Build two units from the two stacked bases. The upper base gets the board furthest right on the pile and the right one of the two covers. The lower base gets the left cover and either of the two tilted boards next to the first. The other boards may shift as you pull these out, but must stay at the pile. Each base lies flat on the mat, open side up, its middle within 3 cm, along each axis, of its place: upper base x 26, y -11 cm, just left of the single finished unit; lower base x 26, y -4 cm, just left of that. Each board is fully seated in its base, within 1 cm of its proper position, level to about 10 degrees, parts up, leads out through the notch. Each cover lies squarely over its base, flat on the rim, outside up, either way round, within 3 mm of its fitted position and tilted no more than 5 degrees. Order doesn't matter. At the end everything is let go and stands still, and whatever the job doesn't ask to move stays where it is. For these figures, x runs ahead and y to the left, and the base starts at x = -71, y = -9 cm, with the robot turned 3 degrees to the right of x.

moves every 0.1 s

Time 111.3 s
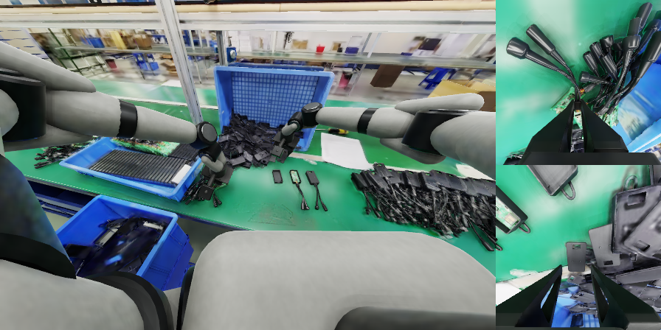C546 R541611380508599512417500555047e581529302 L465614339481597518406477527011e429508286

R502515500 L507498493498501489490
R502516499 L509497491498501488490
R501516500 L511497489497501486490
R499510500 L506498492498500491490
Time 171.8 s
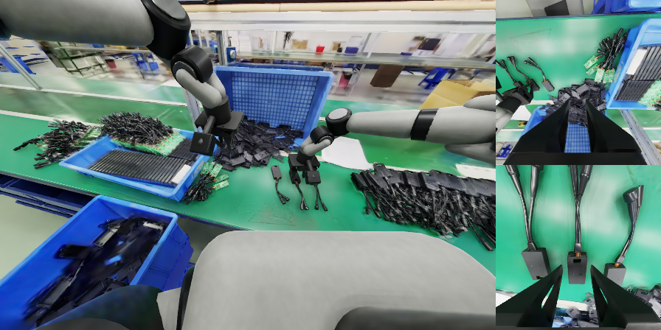C546 R550609345500600499400500498045e597520288 L481560332505599515404500527026e429488265

R509481526
R502489514
R498495506
R502498505
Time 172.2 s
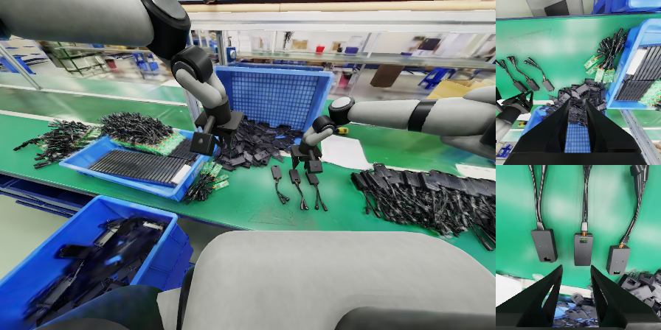C546 R552605351501600500400501498045e595519290 L481560332505599515404500527026e429488265

R502497505
R501496506
R501496507
R501497505
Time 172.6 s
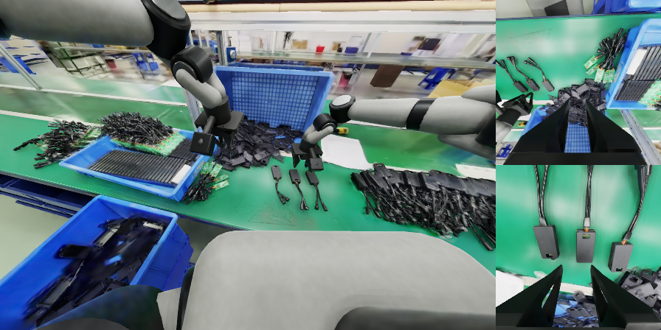C546 R553604353501600500400501499045e594519291 L481560332505599515404500527026e429488265

R500498502
hold
hold
hold
R500500500500504501540
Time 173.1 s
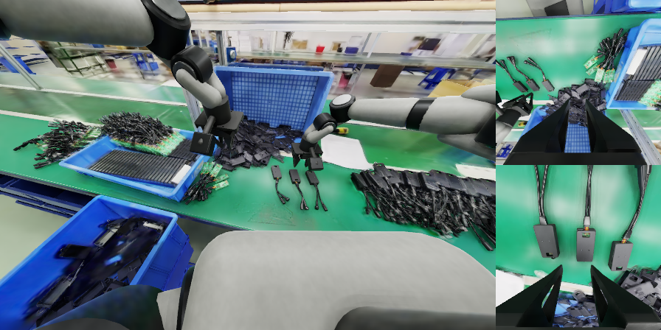C546 R552604353500600500400500499052e595519291 L481560332505599515404500527026e429488265

R500501500500508501540
R500501499500514500531
R501503496499518499512
R501501497500519499500
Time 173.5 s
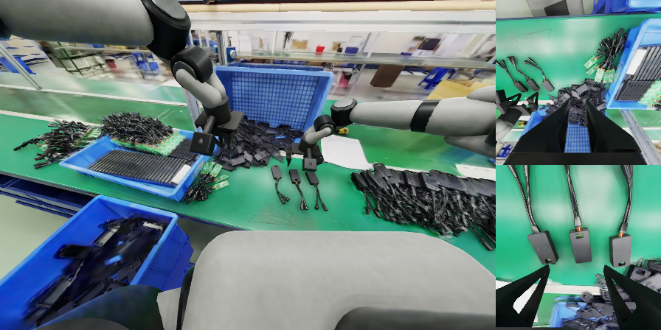C546 R552605353499600499402500520089e596518289 L481560332505599515404500527026e429488265

R502500499501520499500
R502501498501520500500
R502502497500520500500
R502501497500520500500
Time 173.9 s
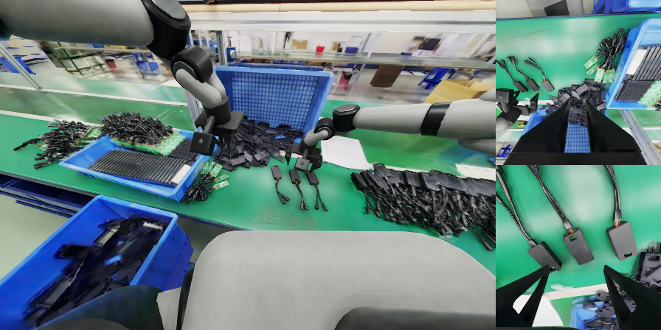C546 R552606352499600500412499547089e598517286 L481560332505599515404500527026e429488265

R501501498500520499500
R501501498500520499500
R501501497500520500500
R501502496500520500500
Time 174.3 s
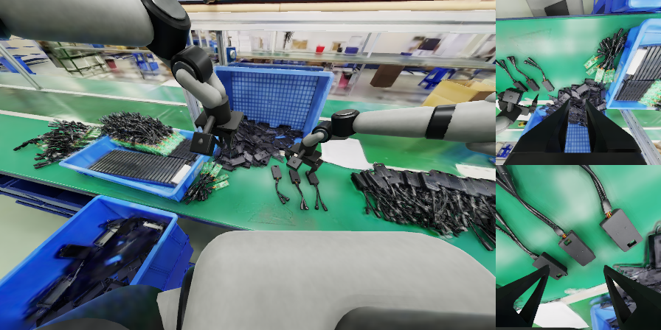C546 R552607351500600500429500571089e599516284 L481560332505599515404500527026e429488265

R501502497500520500500
R500502497500520500500
R500501498501520500500
R500501498501520500500
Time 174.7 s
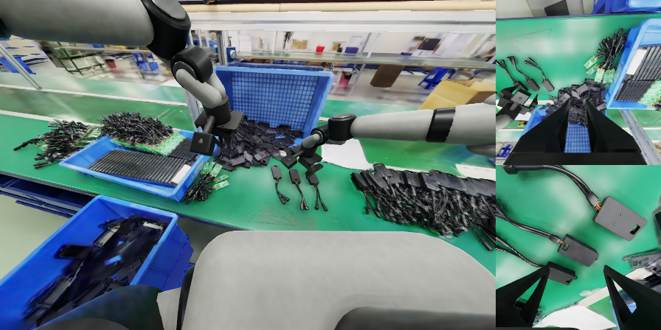C546 R552608349500600499453501588089e599516284 L481560332505599515404500527026e429488265

R500501498501519500500
R500502498500518500500
R498503497500518500500
R497502499500514500500
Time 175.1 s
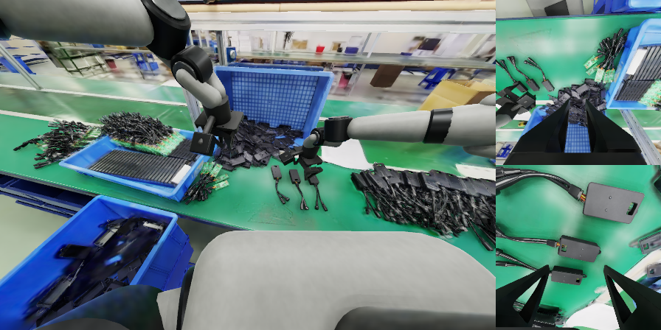C546 R553608349501600499478501597089e599516284 L481560332505599515404500527026e429488265

R496503498500509500500
R498502499501504500500
R498500500
hold
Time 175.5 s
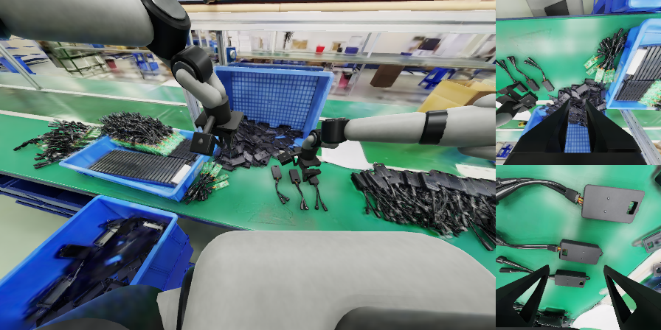C546 R553609348501600499483501599089e598517285 L481560332505599515404500527026e429488265

hold
hold
R499506501
R500513500500501500500
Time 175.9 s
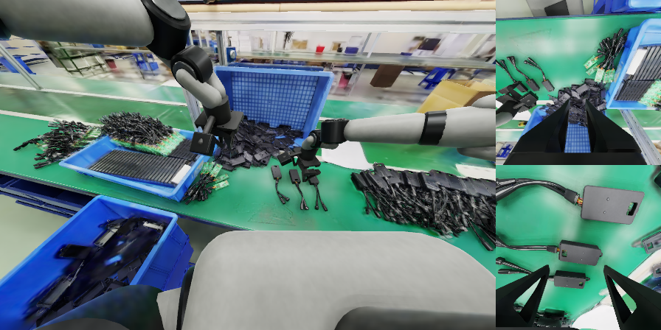C546 R552610348500600500483500599089e598517285 L481560332505599515404500527026e429488265

R501517500
R502517501500502500500
R502510500
R502505497
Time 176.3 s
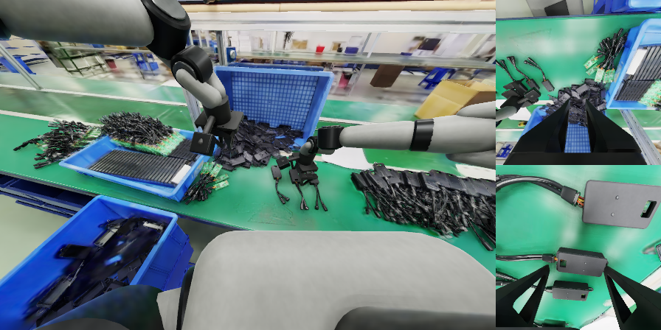C546 R552615347499600499485501599089e598520286 L481560332505599515404500527026e429488265

R502501497
R501500496
R503500496
R504500496
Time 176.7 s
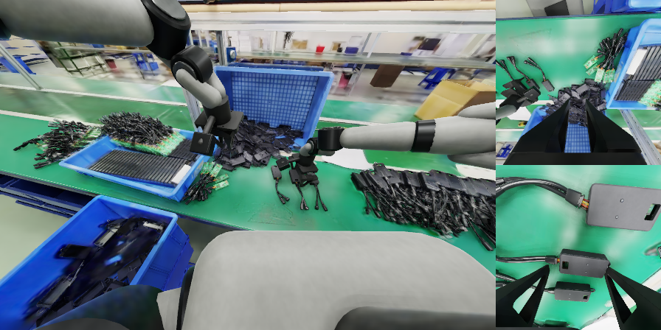C546 R551615346499600500485500599089e599520286 L481560332505599515404500527026e429488265

R503500497
R503500499
R502499503
R502498506
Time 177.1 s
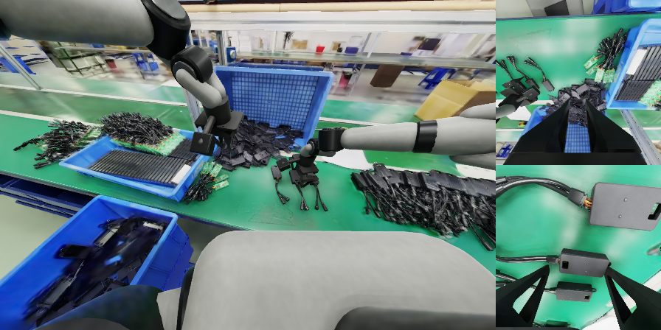C546 R552615346500600500485500599089e599520285 L481560332505599515404500527026e429488265

R502492507
R502487506
R501475507
R500467506
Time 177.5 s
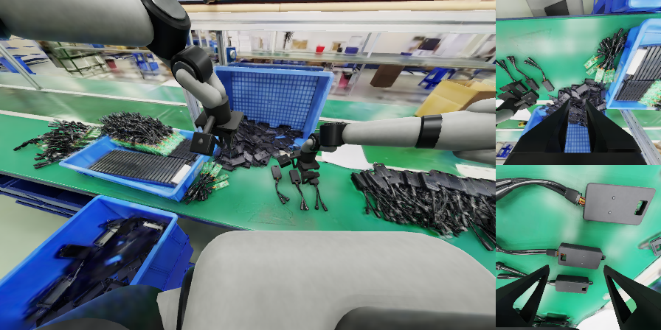C546 R552610347500600499485501599089e599518285 L481560332505599515404500527026e429488265

R501468504
R501474503
R501486501
R501494501
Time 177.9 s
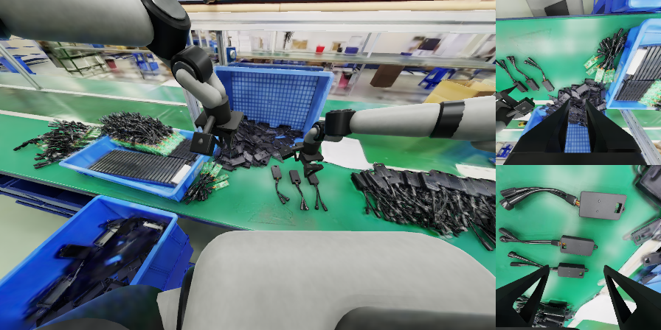C546 R552602348500600500485500599089e599514283 L481560332505599515404500527026e429488265

R500498500
hold
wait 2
R500498500
hold
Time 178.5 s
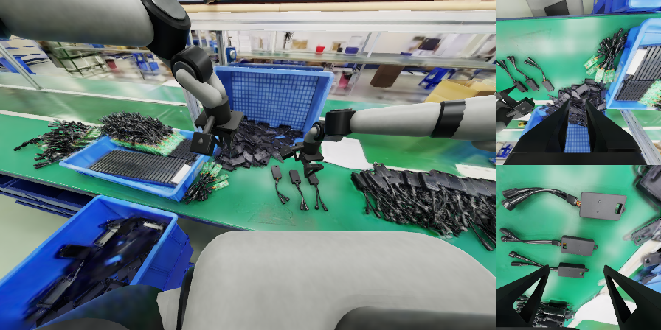C546 R552602348500600500485500599089e599513283 L481560332505599515404500527026e429488265

hold
hold
hold
hold
